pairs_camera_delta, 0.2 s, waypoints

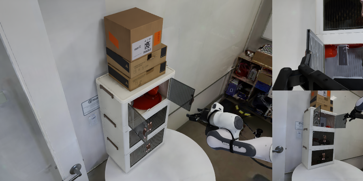R 367 143 1386, -46 -9 89, -85 33 -40, 89. Camera 1664, 0 -77 -64

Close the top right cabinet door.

position x=+15 y=-28 z=+22 rotation rx=-0.2 ry=+0.1 rz=-0.5
